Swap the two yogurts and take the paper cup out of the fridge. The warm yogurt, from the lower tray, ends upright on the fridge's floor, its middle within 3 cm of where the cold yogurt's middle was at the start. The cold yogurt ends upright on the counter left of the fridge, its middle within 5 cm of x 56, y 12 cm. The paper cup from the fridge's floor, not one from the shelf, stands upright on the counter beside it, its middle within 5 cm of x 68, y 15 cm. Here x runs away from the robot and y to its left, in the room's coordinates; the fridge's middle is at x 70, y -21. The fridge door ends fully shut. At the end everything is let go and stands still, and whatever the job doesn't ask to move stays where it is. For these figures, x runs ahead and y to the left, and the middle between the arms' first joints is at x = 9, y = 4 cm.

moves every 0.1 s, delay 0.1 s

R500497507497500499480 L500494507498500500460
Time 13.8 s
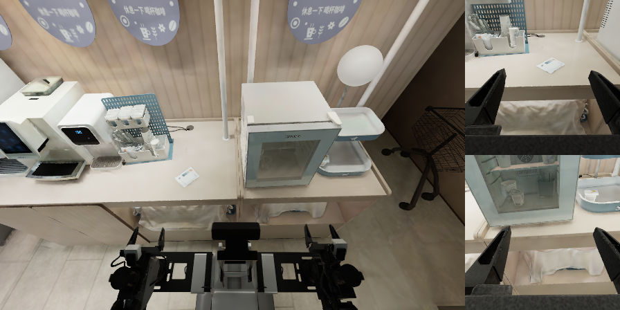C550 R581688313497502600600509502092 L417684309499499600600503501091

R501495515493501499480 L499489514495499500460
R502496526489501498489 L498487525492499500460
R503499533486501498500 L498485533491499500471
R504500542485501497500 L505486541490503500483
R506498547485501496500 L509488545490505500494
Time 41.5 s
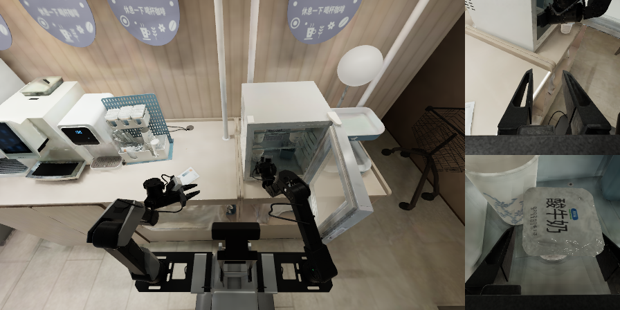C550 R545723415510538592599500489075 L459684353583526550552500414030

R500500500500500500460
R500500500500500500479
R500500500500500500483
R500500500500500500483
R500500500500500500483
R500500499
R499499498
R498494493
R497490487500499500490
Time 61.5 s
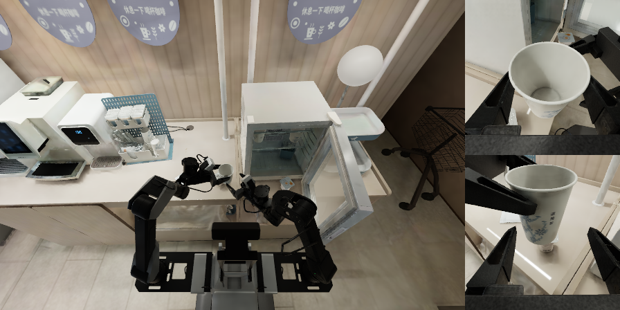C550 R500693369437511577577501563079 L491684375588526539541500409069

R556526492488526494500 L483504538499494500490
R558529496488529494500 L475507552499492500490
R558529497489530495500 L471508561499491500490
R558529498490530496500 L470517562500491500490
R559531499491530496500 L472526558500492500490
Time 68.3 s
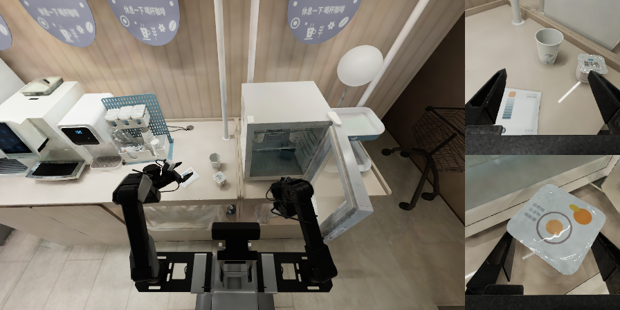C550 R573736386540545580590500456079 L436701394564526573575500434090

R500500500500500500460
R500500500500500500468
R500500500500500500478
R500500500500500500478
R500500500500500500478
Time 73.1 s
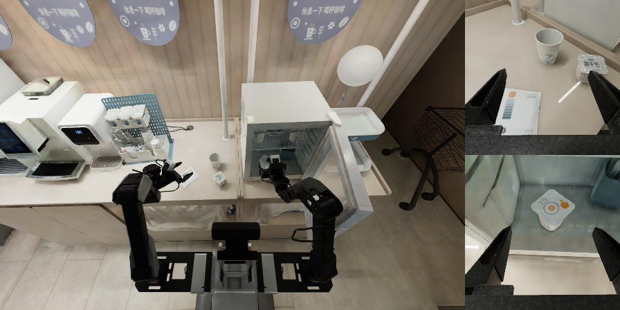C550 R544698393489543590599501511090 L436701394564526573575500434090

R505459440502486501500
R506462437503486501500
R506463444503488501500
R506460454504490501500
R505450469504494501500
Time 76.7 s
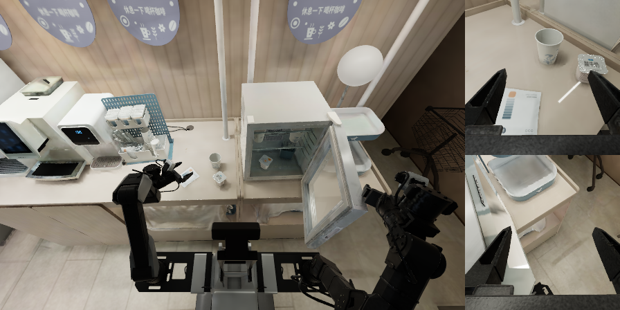C550 R611632318544553573586500448090 L436701394564526573575500434090

R444509525500467500500
R443503529503467499500
R442500532504468499500
R442501539504471500500
R440502545503473501500
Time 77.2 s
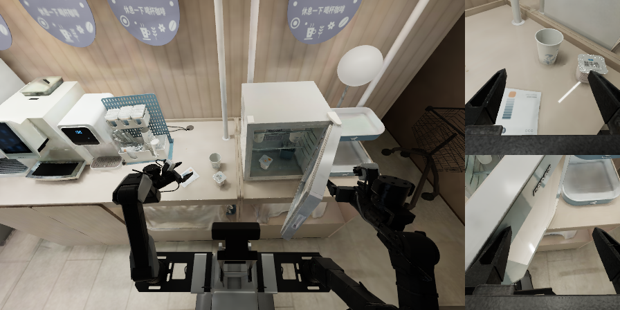C550 R585634331502550586600500498090 L436701394564526573575500434090

R444504548503479501500
R448504548503483500500
R456504546503488500500
R462503546503491501500
R468503543503494501500
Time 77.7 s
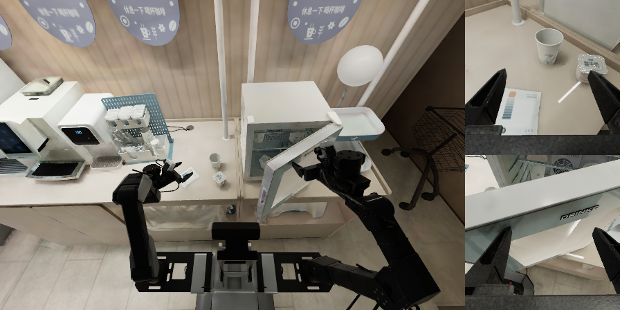C550 R561634354475544586596499528090 L436701394564526573575500434090

R472503541503496501500
R477501537503498501500
R481500534503499501500
R485500529503499501500
R487500526
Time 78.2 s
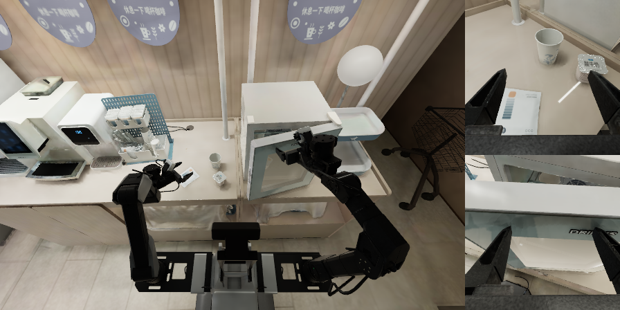C550 R550635371471540587595499532090 L436701394564526573575500434090

R491500521502500501500
R493498519
R495499515501501501500
R496499513
R499500503
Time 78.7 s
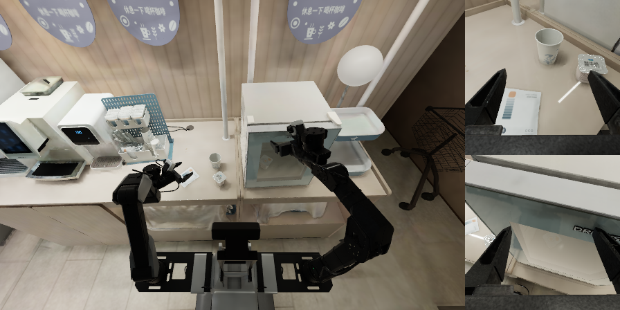C550 R547635380470538588595500532090 L436701394564526573575500434090

R501501497
R506501482
R511503467
R513502459
R513502459
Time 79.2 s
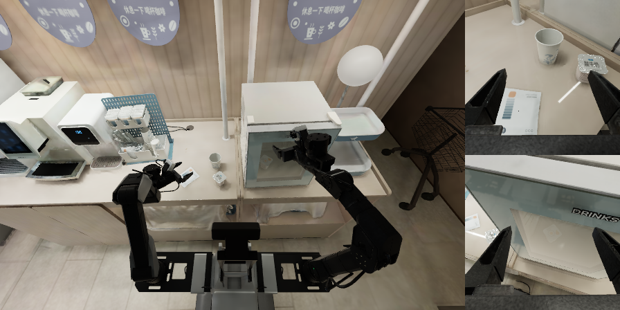C550 R549636373471538588595500532090 L436701394564526573575500434090

R509505470
R506505480
R502504490
R500503496
R500502499
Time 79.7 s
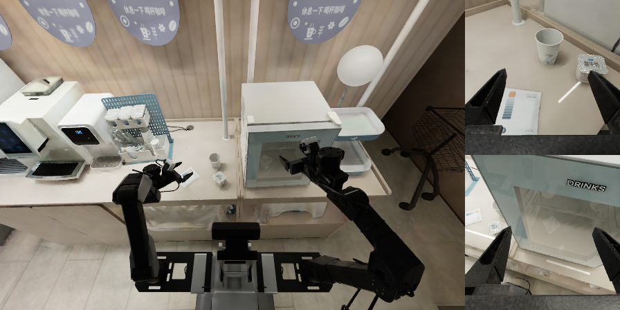C550 R553637362470537588595500532090 L436701394564526573575500434090

hold
hold
hold
hold
hold
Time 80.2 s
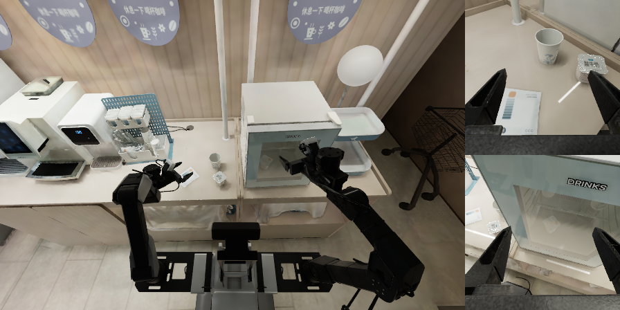C550 R553637362471537588595500532090 L436701394564526573575500434090

hold
hold
hold
hold
hold
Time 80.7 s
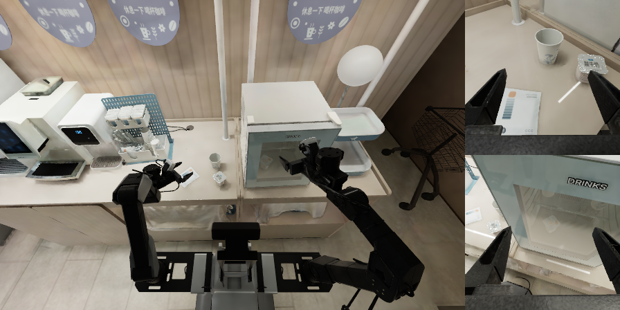C550 R553637362471537588595500532090 L436701394564526573575500434090

hold
hold
hold
hold
hold
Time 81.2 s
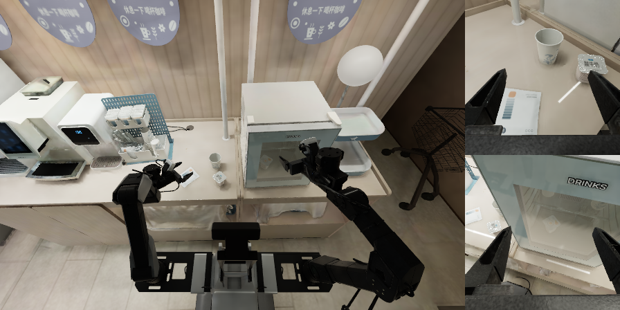C550 R553637362471537588595500532090 L436701394564526573575500434090

done
